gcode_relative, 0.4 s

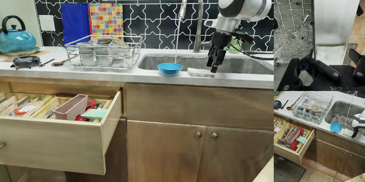R 473 -70 24, 14 10 -99, -68 73 -2, 89. Camera 40 709 271, 71 -58 -39, -63 -78 0

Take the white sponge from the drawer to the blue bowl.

G91 G1 X-6.9 Y-3.9 Z51.3 A-0.2 B0.0 C0.1 S88.4
